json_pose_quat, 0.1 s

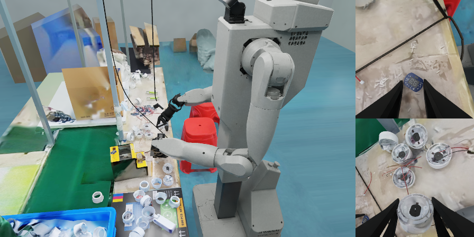R 412 -287 79, 62 4 -78, -34 -89 -31, 51. L 415 -79 14, -11 -56 -82, -98 20 -1, 33. Base. Camera 460 1026 1024, -11 -82 -56, -99 13 0
{"right": {"position": [0.412, -0.287, 0.079], "rotation": [0.097, -0.919, 0.216, -0.316], "gripper": 0.051}, "left": {"position": [0.415, -0.079, 0.014], "rotation": [0.228, 0.602, -0.740, 0.193], "gripper": 0.033}, "base": [0.000, 0.000, 0.000]}

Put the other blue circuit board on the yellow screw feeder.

{"right": {"position": [0.396, -0.281, 0.098], "rotation": [0.093, -0.922, 0.194, -0.321], "gripper": 0.045}, "left": {"rotation": [0.229, 0.602, -0.740, 0.193], "gripper": 0.025}}
